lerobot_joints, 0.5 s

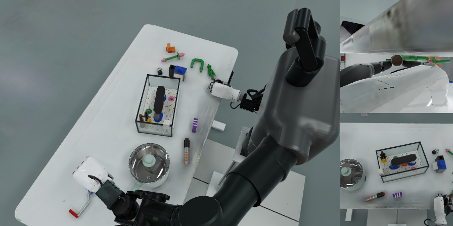R joints -28 -1 55 84 113 24 -40, 255 -272 12, 55 -73 -40, 79 61 -4, 16, tips -30 104 191, -31 156 203, -32 117 142, -51 122 141, -69 129 139. L joints -91 66 37 -73 62 15 -21, 473 389 201, 26 -34 -90, 92 -19 34, 44, tips 11 92 200, 12 165 210, 20 115 147, 38 118 146, 56 125 146. Camera 148 525 1002, 21 -46 -86, -91 -41 0
{"right_j1.pos": -28.5, "right_j2.pos": -1.4, "right_j3.pos": 55.1, "right_j4.pos": 83.9, "right_j5.pos": 113.0, "right_j6.pos": 24.3, "right_j7.pos": -39.6, "right_grip.pos": 16, "right_thumb_x.pos": -29.7, "right_thumb_y.pos": 104.4, "right_thumb_z.pos": 191.2, "right_index_x.pos": -30.6, "right_index_y.pos": 156.5, "right_index_z.pos": 202.8, "right_middle_x.pos": -32.4, "right_middle_y.pos": 117.3, "right_middle_z.pos": 141.5, "right_ring_x.pos": -51.4, "right_ring_y.pos": 122.2, "right_ring_z.pos": 141.1, "right_little_x.pos": -69.1, "right_little_y.pos": 129.3, "right_little_z.pos": 139.0, "left_j1.pos": -90.5, "left_j2.pos": 65.5, "left_j3.pos": 37.4, "left_j4.pos": -73.0, "left_j5.pos": 61.7, "left_j6.pos": 15.3, "left_j7.pos": -21.4, "left_grip.pos": 43, "left_thumb_x.pos": 11.4, "left_thumb_y.pos": 91.8, "left_thumb_z.pos": 199.8, "left_index_x.pos": 11.7, "left_index_y.pos": 165.0, "left_index_z.pos": 210.2, "left_middle_x.pos": 20.1, "left_middle_y.pos": 115.4, "left_middle_z.pos": 146.9, "left_ring_x.pos": 38.4, "left_ring_y.pos": 117.9, "left_ring_z.pos": 146.2, "left_little_x.pos": 56.4, "left_little_y.pos": 125.1, "left_little_z.pos": 146.2}

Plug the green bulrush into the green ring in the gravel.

{"right_j1.pos": -29.2, "right_j2.pos": -3.1, "right_j3.pos": 54.1, "right_j4.pos": 89.8, "right_j5.pos": 111.3, "right_j6.pos": 26.1, "right_j7.pos": -36.1, "right_grip.pos": 0, "right_thumb_x.pos": -29.7, "right_thumb_y.pos": 104.4, "right_thumb_z.pos": 191.2, "right_index_x.pos": -30.6, "right_index_y.pos": 156.5, "right_index_z.pos": 202.8, "right_middle_x.pos": -32.4, "right_middle_y.pos": 117.3, "right_middle_z.pos": 141.5, "right_ring_x.pos": -51.4, "right_ring_y.pos": 122.2, "right_ring_z.pos": 141.1, "right_little_x.pos": -69.1, "right_little_y.pos": 129.3, "right_little_z.pos": 139.0, "left_j1.pos": -90.5, "left_j2.pos": 65.5, "left_j3.pos": 37.4, "left_j4.pos": -73.0, "left_j5.pos": 61.7, "left_j6.pos": 15.3, "left_j7.pos": -21.4, "left_grip.pos": 47, "left_thumb_x.pos": 11.4, "left_thumb_y.pos": 92.2, "left_thumb_z.pos": 199.8, "left_index_x.pos": 11.7, "left_index_y.pos": 164.9, "left_index_z.pos": 210.2, "left_middle_x.pos": 20.1, "left_middle_y.pos": 115.4, "left_middle_z.pos": 146.9, "left_ring_x.pos": 38.4, "left_ring_y.pos": 117.9, "left_ring_z.pos": 146.2, "left_little_x.pos": 56.4, "left_little_y.pos": 125.1, "left_little_z.pos": 146.1}
